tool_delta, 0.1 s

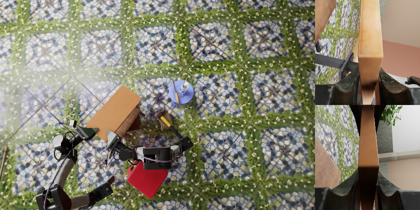R -299 962 -4, -84 2 54, 8 -98 18, 15. L -371 959 14, 68 20 70, 9 -98 19, 15. Camera 1483, 0 99 17, 100 0 0

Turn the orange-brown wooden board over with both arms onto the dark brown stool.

R504488501502501492485 L506492500494498502485
